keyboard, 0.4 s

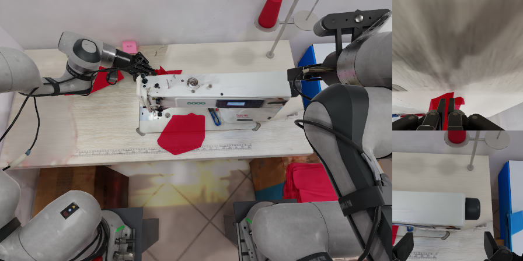R 285 497 322, -1 88 48, 100 -4 8, 89. L -174 868 569, 80 59 3, 0 -5 100, 9. Camera 896, 1 94 33, 100 -1 0

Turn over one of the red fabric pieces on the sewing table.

L> a12 f4 l2 x8
